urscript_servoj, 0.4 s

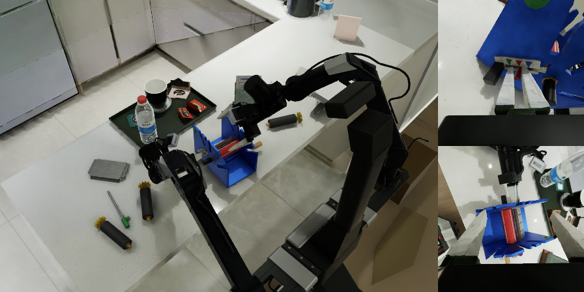R joints 43 119 -87 8 1 -39, 387 33 209, 51 53 -67, 86 -29 43, 98. L joints -12 155 -103 4 -68 14, 477 77 55, 1 -95 -30, -73 -21 65, 11. Camera -235 649 1148, 48 -45 -75, -69 -73 0
servoj([0.7513, 2.0811, -1.5115, 0.1457, 0.0122, -0.6832]) # right
rq_move(2) # right
servoj([-0.2140, 2.7016, -1.8026, 0.0671, -1.1821, 0.2384]) # left
rq_move(226) # left

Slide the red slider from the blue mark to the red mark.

rq_move(0) # right
servoj([-0.2144, 2.7099, -1.8141, 0.0664, -1.1808, 0.2327]) # left
rq_move(193) # left
